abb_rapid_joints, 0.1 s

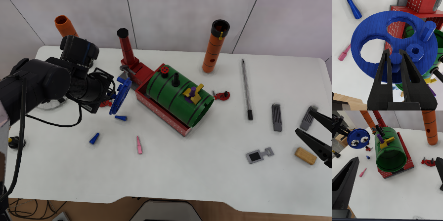R joints -24 94 -20 -55 69 8, 315 -301 280, 70 71 -10, 62 -67 -41, 97. L joints -16 122 -93 37 -9 -79, 422 179 182, 34 -26 -90, 79 -44 42, 14. Camera 146 11 729, 39 1 -92, 4 -100 0
T_ROB_R: MoveAbsJ [-23.6,94.2,-20.4,-55.1,68.6,8.3], vmax, fine, tool0;
T_ROB_R: g_MoveTo 97.2;
T_ROB_L: MoveAbsJ [-15.8,122.2,-93.3,37.4,-9.2,-78.8], vmax, fine, tool0;
T_ROB_L: g_MoveTo 13.7;

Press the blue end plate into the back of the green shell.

T_ROB_R: g_MoveTo 97.3;
T_ROB_L: MoveAbsJ [-14.2,124.5,-97.6,35.2,-18.2,-76.5], vmax, fine, tool0;
T_ROB_L: g_MoveTo 0.0;
